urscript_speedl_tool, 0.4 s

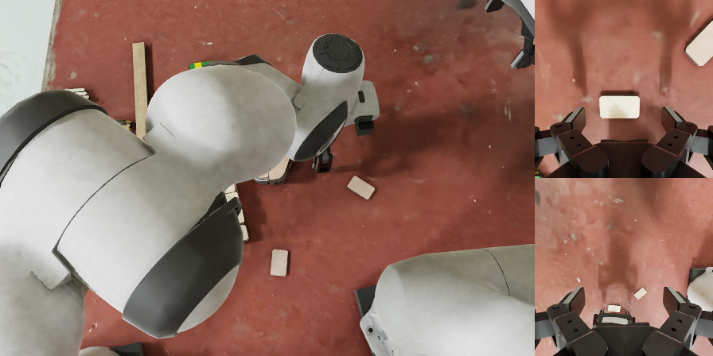R 323 609 401, 1 100 -2, 23 -2 -97, 85. L 92 943 372, -1 100 -1, 13 -1 -99, 85. Camera 966, 0 95 31, 100 0 0

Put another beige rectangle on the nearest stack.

speedl(in_tool([0.000, 0.000, 0.000, 0.00, 0.00, 0.00]), a=5) # right
rq_move(0) # right
speedl(in_tool([0.000, 0.000, 0.000, 0.00, 0.00, 0.00]), a=5) # left
rq_move(1) # left
